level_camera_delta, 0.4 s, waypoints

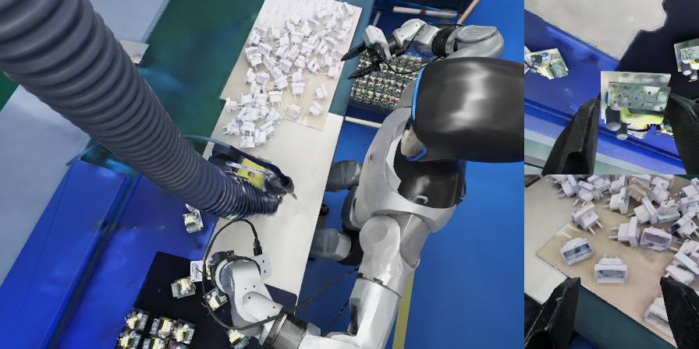R 242 655 536, -84 52 -18, -20 1 98, 56. L -97 651 -3, -37 92 10, 15 17 -97, 43. Camera 758, 0 95 32, 100 0 0

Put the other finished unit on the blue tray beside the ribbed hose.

R500500500500500500502 L408525553510549531457
